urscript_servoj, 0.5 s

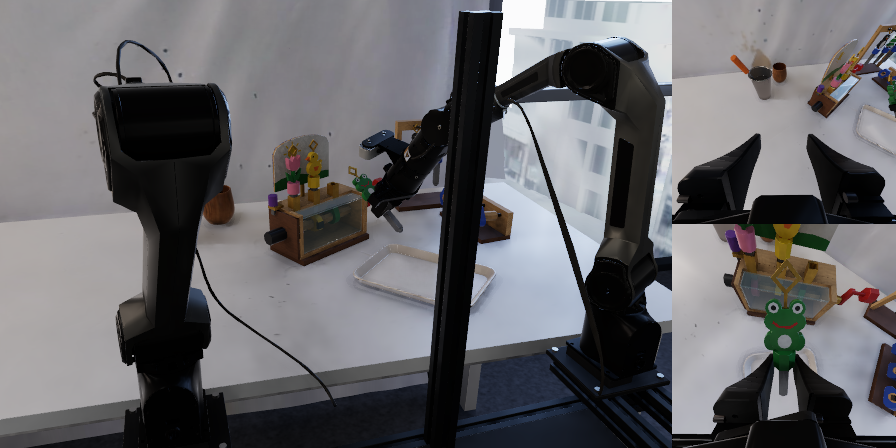R joints 24 97 -60 -3 21 -6, 371 -75 136, 52 27 -81, 59 -80 11, 24. L joints 9 58 -39 -40 34 48, 298 285 237, 75 -16 -65, -20 -98 1, 60. Camera -578 232 528, 90 -20 -40, -22 -98 0
servoj([0.4205, 1.6978, -1.0528, -0.0520, 0.3734, -0.0964]) # right
rq_move(195) # right
servoj([0.1592, 1.0112, -0.6840, -0.6997, 0.5850, 0.8325]) # left
rq_move(101) # left

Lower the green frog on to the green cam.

servoj([0.3381, 1.8888, -1.1743, -0.1719, -0.3721, 0.1089]) # right
rq_move(255) # right
